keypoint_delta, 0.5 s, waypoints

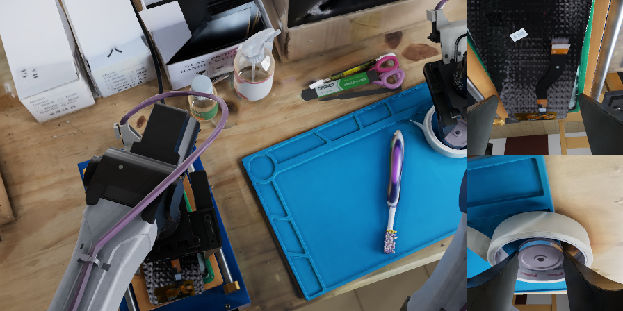R 350 931 335, -1 100 -2, 98 1 21, 47. L -83 821 116, 0 100 1, 97 -1 23, 86. Camera 952, 0 96 30, 100 0 0

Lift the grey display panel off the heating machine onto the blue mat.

R500500501489501500513500505 L500506503475502489523499499
